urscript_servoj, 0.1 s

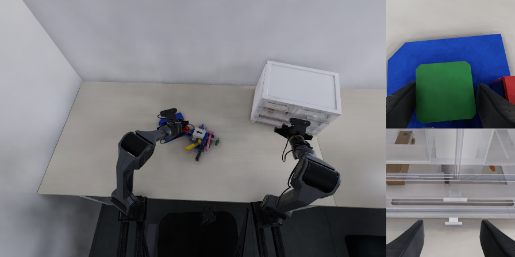R joints -33 94 -35 -33 -22 25, 375 -433 128, 79 -18 -58, -23 -97 -1, 53. L joints -35 118 -64 62 30 -100, 418 154 41, 56 19 -81, 29 -96 -2, 56. Camera -93 13 992, 46 2 -89, 3 -100 -1
servoj([-0.5809, 1.6419, -0.6093, -0.5770, -0.3778, 0.4369]) # right
rq_move(116) # right
servoj([-0.6188, 2.0638, -1.1121, 1.0735, 0.5300, -1.7412]) # left
rq_move(109) # left

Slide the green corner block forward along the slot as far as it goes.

rq_move(114) # right
servoj([-0.5409, 2.0246, -1.0759, 0.9648, 0.3833, -1.4061]) # left
rq_move(95) # left
